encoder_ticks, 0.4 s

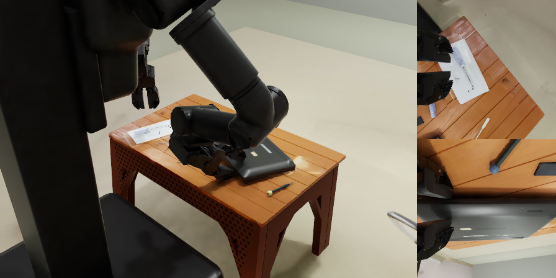R joints -24 -38 88 -111 -36 67 -70, 305 -161 32, 81 -11 -58, 55 -23 81, 37. L joints 25 1 -3 -135 73 42 90, 265 213 126, 24 25 -94, 74 -67 1, 16. Camera -545 -827 800, 62 58 -53, 68 -74 0
1777,1620,3050,783,1634,2805,1255,37,2328,2055,2015,515,2883,2520,3071,16

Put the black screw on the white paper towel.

1766,1605,3050,758,1621,2810,1280,53,2328,2055,2015,515,2883,2520,3071,16
